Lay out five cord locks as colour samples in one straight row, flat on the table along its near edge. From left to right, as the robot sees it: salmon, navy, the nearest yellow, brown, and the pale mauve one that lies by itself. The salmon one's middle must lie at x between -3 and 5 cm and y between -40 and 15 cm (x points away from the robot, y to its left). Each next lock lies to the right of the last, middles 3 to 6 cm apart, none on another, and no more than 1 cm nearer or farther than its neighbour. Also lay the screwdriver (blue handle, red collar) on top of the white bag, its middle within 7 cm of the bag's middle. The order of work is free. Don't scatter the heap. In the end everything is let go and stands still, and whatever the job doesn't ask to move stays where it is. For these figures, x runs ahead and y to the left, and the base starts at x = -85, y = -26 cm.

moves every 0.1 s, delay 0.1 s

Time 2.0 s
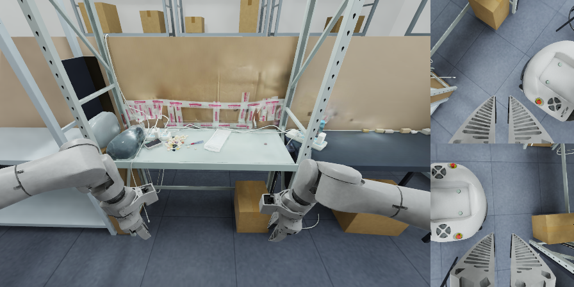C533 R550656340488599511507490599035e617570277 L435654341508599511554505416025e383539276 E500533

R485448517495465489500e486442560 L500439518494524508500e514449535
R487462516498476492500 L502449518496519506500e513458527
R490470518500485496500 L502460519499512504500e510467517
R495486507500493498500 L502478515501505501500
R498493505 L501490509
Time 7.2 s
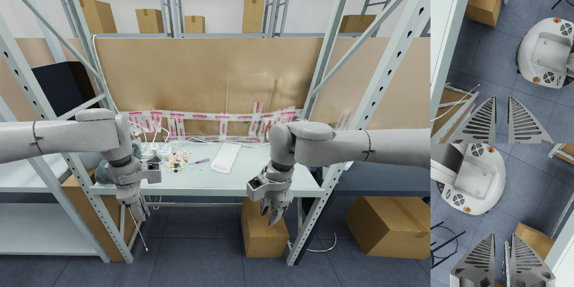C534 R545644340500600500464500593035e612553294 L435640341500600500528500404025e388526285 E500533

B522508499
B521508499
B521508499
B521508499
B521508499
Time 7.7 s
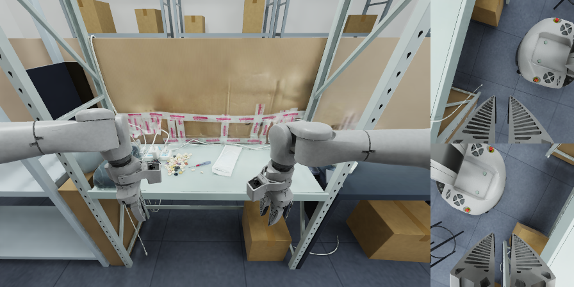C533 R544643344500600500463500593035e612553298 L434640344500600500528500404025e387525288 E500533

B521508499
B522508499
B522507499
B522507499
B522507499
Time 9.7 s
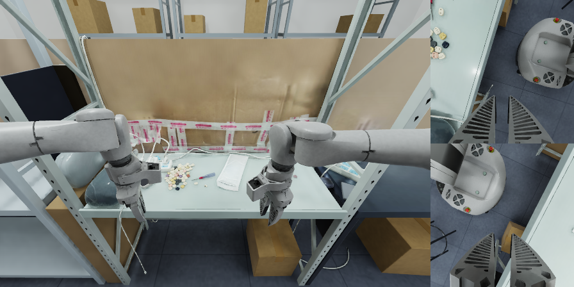C533 R545635344500600500461500592035e614544300 L435631342500600500531500405025e390517285 E500533

B522508499
B522508499
B521508499
B521508499
B521508499
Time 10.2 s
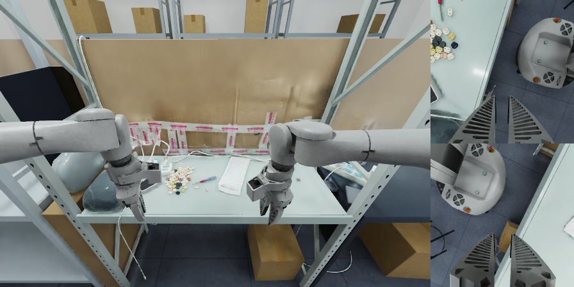C532 R546638342500600500465500594035e613547295 L436634344500600500527500404025e388520289 E500533

B521507499
B522507499
B522507499
B522508499
B522508499
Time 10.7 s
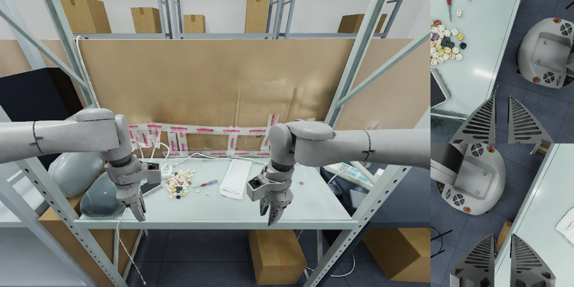C533 R547641342500600500463500593035e615550297 L437637342500600500529500404025e390523286 E500533

B521508499
B521508499
B521508500
B521508499
B521508499
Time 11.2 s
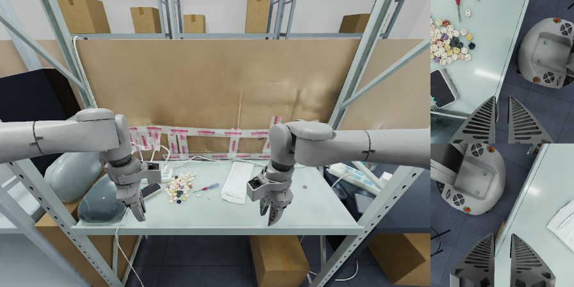C533 R550640339500600500464500593035e617550293 L440637341500600500527500404025e392522285 E500533

B522508499
B522508499
B522507499
B522507499
B521507499
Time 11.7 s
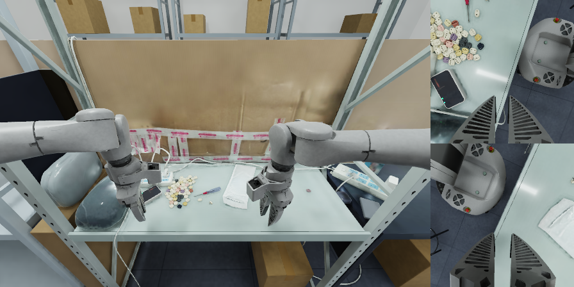C534 R541643339500600500463500593035e609552293 L431639340500600500528500404025e384525283 E500533

B521508499
B521508499
B521508499
B521508499
B522508499
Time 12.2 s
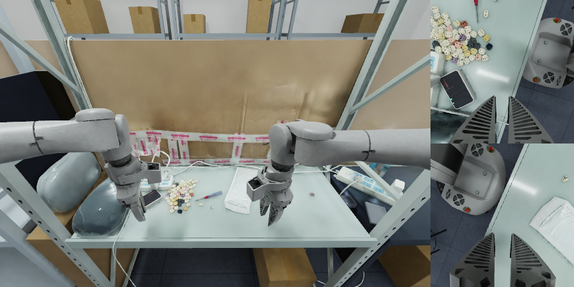C533 R545641346500600500463500593035e613550300 L436637347500600500528500404025e388523291 E500533

B522508499
B522508499
B522508499
B521508499
B521508499
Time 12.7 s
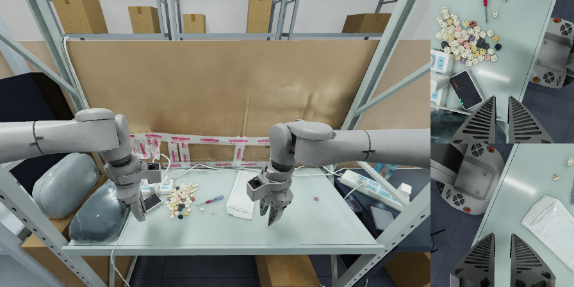C533 R543639343500600500463500593035e611548297 L433635343500600500529500404025e386521287 E500533

B521507499
B521507499
B521507499
B517506500
B512505500
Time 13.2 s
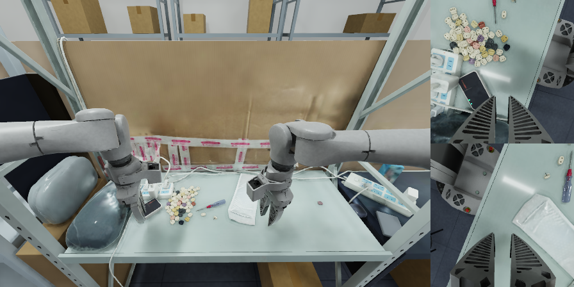C533 R546641343500600500463500593035e614550297 L436637343500600500529500404025e390523286 E500533

B508504500
B505503500
hold
hold
hold
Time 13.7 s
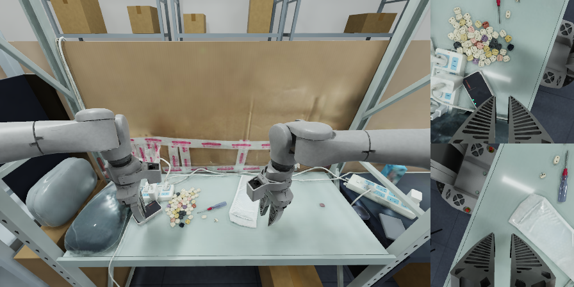C533 R546640343500600500464500593035e613549298 L437636345500600500528500404025e389522289 E500533

hold
R493500504
R485500508
R470501516
R459501522500500501500e466492530
R449502527501499502500e458491532
R445500535503499502500
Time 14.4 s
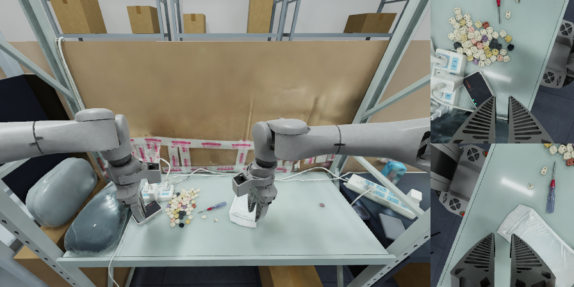C533 R534641350500600500464500593035e603549306 L437636345500600500528500404025e389522289 E500533

R442503532
R441506528501499502500
R447509522e451497516
R454511519501498502500e456494512
R470507517
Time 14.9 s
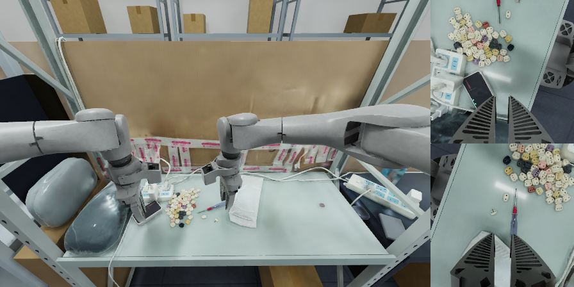C533 R509645365497600502464497593035e580549317 L437636345500600500528500404025e389522289 E500533

R481507509
R492506501
R497504498e495496501
R499502498e498495501
R498498501
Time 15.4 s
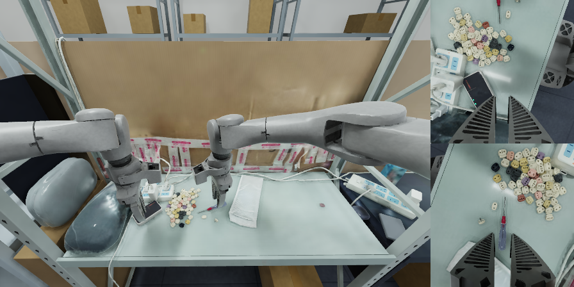C533 R503647368497600504463496593035e572549318 L437636345500600500528500404025e389522289 E500533

R499499501
hold
hold
hold
hold
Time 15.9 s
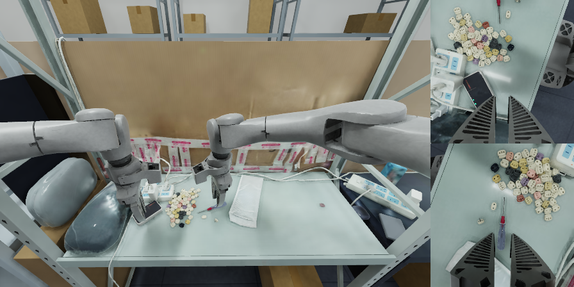C533 R502647368497600504462495593035e572548318 L437636345500600500528500404025e389522289 E500533

R499504499500501500500
R499507499500502500500
R500510498
R501511498499502499500e495498501
R501512498e495496501
R499508502
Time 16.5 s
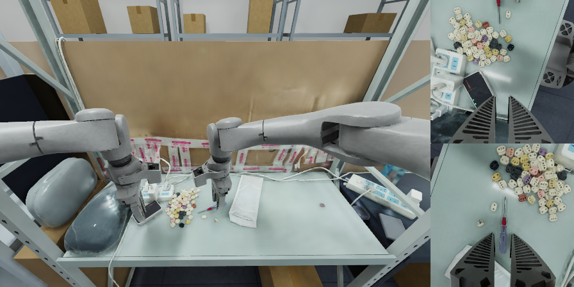C533 R503651368497600503465496594035e571549318 L437636345500600500528500404025e389522289 E500533

R499507502
R500508499
R500506498
R500503498
R501502499
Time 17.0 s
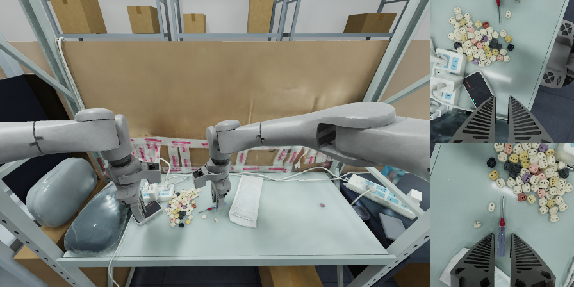C533 R502653368497600503465496594035e570549318 L437636345500600500528500404025e389522289 E500533

R501502499
R501502499
R501502499
hold
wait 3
R500500500500500500475
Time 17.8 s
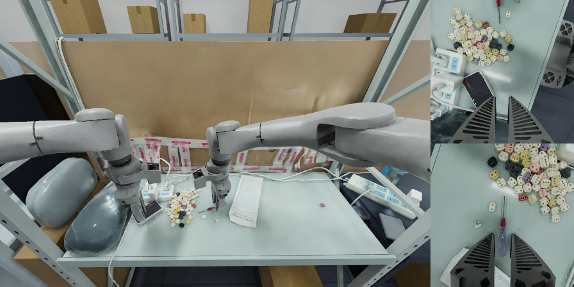C533 R502654368497600503465496593035e570549318 L437636345500600500528500404026e389522289 E500533

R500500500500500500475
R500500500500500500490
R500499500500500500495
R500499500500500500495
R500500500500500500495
